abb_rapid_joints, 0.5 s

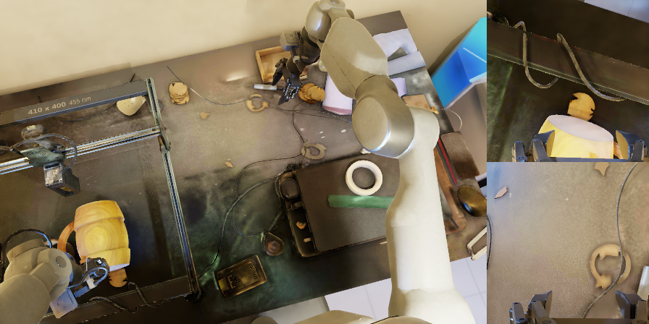R joints 35 72 -130 29 84 5 -73, 667 -238 123, -2 32 -95, 99 -9 -6, 68. L joints 83 62 -15 -125 14 -26 13, 308 355 198, 0 0 -100, -26 97 0, 67. Camera 173 29 1163, 29 -10 -95, -31 -95 0
T_ROB_R: MoveAbsJ [34.5,72.4,-130.3,28.7,84.4,4.7,-73.3], vmax, fine, tool0;
T_ROB_R: g_MoveTo 68.1;
T_ROB_L: MoveAbsJ [83.0,62.0,-15.0,-124.5,13.9,-26.1,13.4], vmax, fine, tool0;
T_ROB_L: g_MoveTo 67.5;

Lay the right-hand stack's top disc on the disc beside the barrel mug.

T_ROB_R: MoveAbsJ [29.9,68.9,-139.4,25.1,93.8,-19.4,-63.4], vmax, fine, tool0;
T_ROB_R: g_MoveTo 68.9;
T_ROB_L: g_MoveTo 68.0;
